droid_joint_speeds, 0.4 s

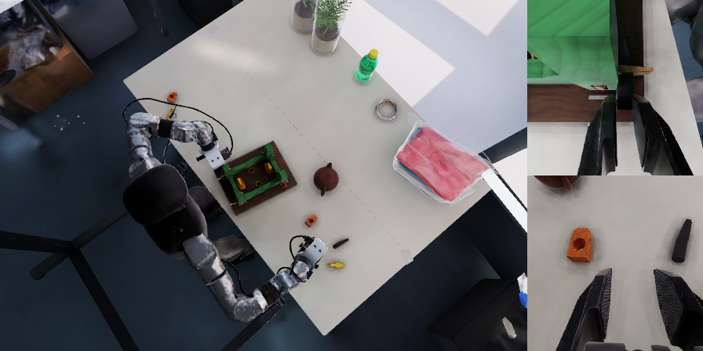R joints 6 -71 3 4 65 24 17, 296 -314 48, 76 17 -63, 19 -98 -3, 35. L joints -30 69 -40 -27 -19 27 -61, 190 91 42, -9 -59 -80, -99 16 -1, 13. Camera 107 -282 1257, 15 21 -97, 79 -61 -1

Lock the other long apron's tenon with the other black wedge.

[-0.35, 0.39, 0.08, 0.31, -0.14, 0.15, -0.44, 0.57, 0.00, 0.00, 0.00, 0.00, 0.00, 0.00, 0.00, 1.00]
